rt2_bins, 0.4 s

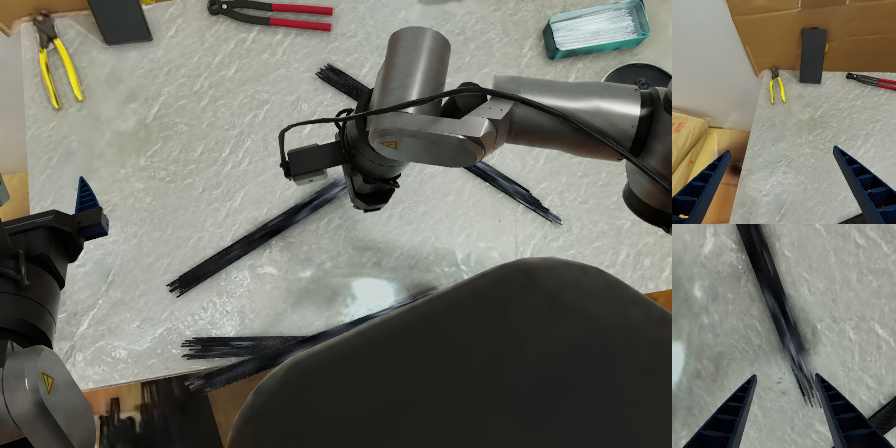R 361 -127 53, 4 19 -98, 99 -17 1, 57. L 439 235 232, 81 -8 -58, -12 -99 -3, 101. Camera 144 -4 877, 20 -9 -97, -40 -92 0

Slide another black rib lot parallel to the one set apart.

0 131 160 122 130 128 163 107 128 128 128 128 128 128 0
